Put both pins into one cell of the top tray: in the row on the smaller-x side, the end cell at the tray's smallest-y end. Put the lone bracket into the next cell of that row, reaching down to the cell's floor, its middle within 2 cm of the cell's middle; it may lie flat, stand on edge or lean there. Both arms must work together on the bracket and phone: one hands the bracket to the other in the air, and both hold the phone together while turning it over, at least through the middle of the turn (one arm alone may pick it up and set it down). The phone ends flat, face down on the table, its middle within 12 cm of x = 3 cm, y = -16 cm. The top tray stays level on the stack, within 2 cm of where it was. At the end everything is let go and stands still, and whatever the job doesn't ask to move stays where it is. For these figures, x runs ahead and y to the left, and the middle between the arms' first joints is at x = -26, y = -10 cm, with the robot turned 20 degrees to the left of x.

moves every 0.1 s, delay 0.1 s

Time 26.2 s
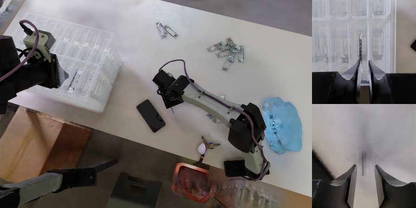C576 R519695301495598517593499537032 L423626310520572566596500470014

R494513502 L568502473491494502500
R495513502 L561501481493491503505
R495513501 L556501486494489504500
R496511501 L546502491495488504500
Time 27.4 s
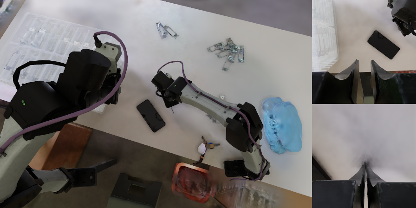C576 R517698302494598518593499537002 L467622296522576561595497470021

L496508503498496505500
L496508503499497505500
L497505501499498503500
L498501500
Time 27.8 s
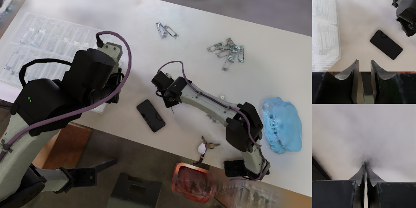C576 R517698302494598518593499537002 L466623297517578560596500473021

hold
hold
hold
hold
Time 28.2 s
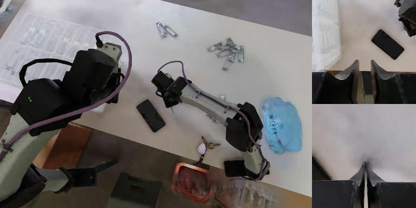C576 R517698302494598518593499537002 L465623297516578560596501474021

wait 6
R499489502
R497476503
R489452504499503507498
R482431504499505515498
R478425499497509525498
R475421495496512534498
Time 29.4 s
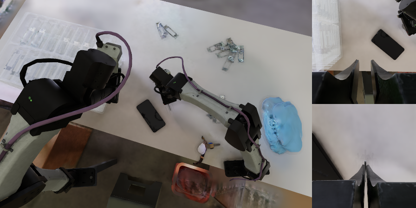C576 R512692304488597519594505534002 L465623297516578560596501474021

R470416494497514541499
R466415500498515546498
R460416505500515548498
R457418506500515550498
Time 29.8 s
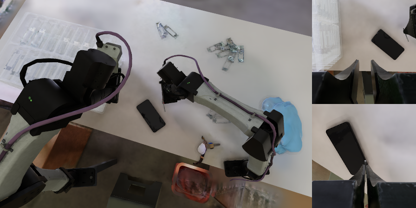C576 R506676300462591519592534519002 L465623297516578560596501474021

R456415506501515551498
R456410507502515552498
R455403510503515553498
R454397509504515554498
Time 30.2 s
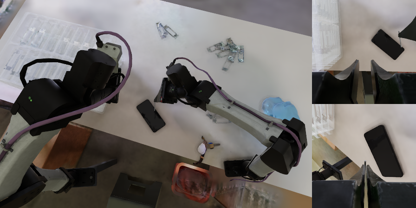C576 R497666300436572526575566501002 L465623297516578560596501474021

R454396510505514554498
R453395506506513553498
R452403509507511546498
R453412515508510539499
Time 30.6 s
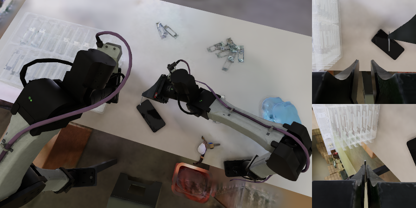C576 R484652302418544537543590490002 L465623297516578560596501474021

R462433520507507528498
R468451523507505519498
R482458517506503513498
R490457511507502511498
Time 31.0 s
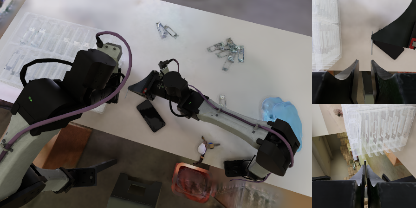C576 R473644306414527544525596488002 L466623297516578560596501474021

R495456505508501510498
R496458504508500510498
R496459504508500510498
R496459503508500510498
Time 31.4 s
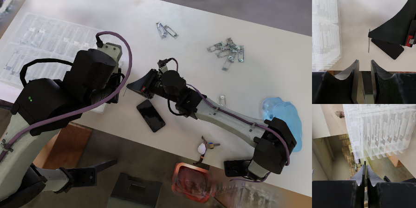C576 R472643307414526545523597488002 L466623297516578560596500474021

R497463503507500508498
R499473501505500506498
R500483500503500503498
R502491499
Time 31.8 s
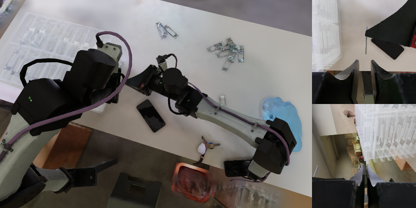C576 R470636308413518546516598493002 L466623297516578560596500474021

R502493499
R502494499
R502494499
R502494499
R502494499
R501494499
R501497499
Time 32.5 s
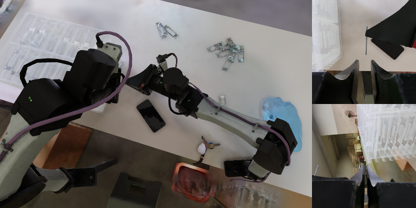C576 R471634308413516546515599494002 L466623297516578560596500474021

hold
R500503500
R500503500
R500503500
R500503500
R500503500
R500503500
R500503500
R500503500
R500503500 L503508505500502500500
R500503500 L505516509500503500500
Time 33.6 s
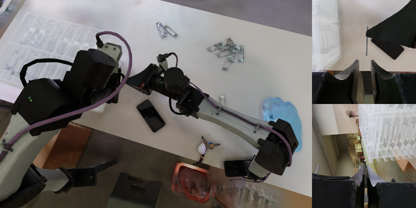C576 R471633308413516546515599494002 L466623297516578560596500473021

R500503500 L505524510500503501500
R500503500 L503530508499503502500
R500503500 L500523506
R500502500 L499516504
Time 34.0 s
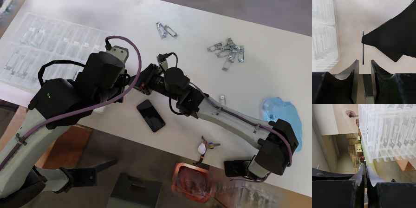C576 R471633308413516546515599494002 L468631299517579559596501471021

R500502500 L497505503
L494499501
L493494499
L492494498
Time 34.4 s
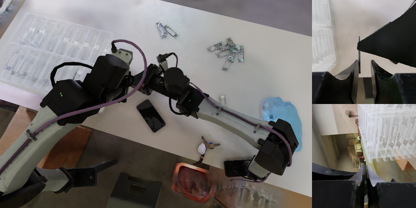C576 R471633308413516546515599494002 L470635300518579558595501470021

L491495497
L490495496
L491495497501500500480
L494496498501500500480
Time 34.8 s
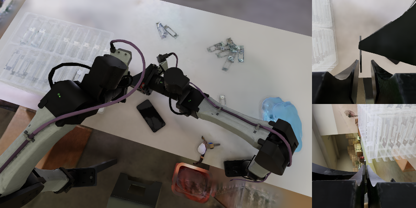C576 R471633308413516546515599494002 L469634300518579559595501470015

L498499499500500500490
hold
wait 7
R500501500500500500520
R500501500500500500520
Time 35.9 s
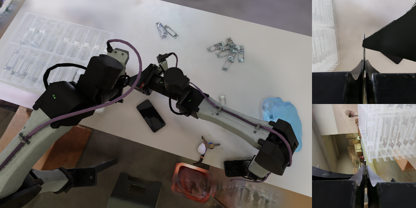C576 R471633308413516546515599494004 L468634300518578560595501470002

R500502501500500500516
hold
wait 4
R512499494
R523498488
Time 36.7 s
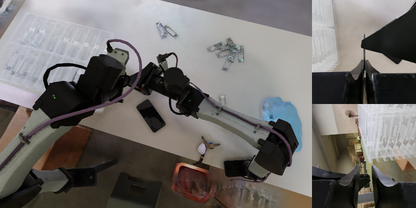C576 R471633308413516546515599494021 L468634300518578560595501470002

R540506482493496498508 L488499503
R549505480487492499508 L476498506
R548514488477488499516 L453497509497499501499
R543529494468485497511 L437495512496499502499
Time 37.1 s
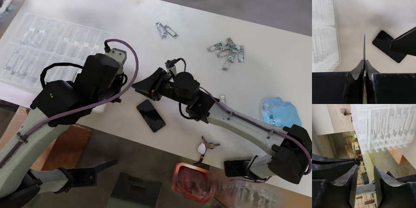C576 R482637303412522543519597488031 L464634300518579558596500471002

R537541491459483496518 L427496511492500503499
R536547483454481495511 L425502506489502504499
R536546479450481496517 L436509501487504504499
R538544478447482496511 L448509499488505503499
